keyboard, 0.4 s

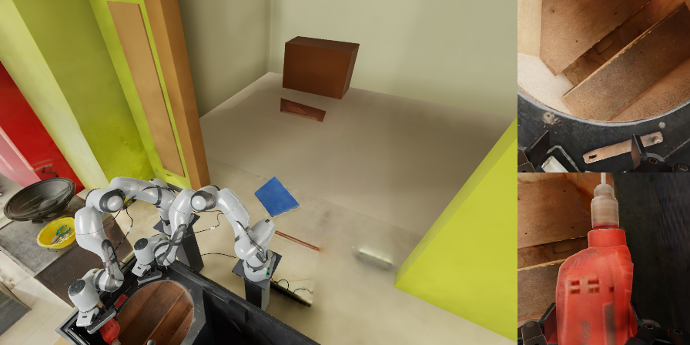R -797 1451 429, 6 99 -15, -64 -8 -77, 78. L -633 1446 686, -8 100 -4, -93 -8 -37, 90. Camera 1507, 0 66 75, 100 0 0

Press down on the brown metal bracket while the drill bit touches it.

R> w1 x41
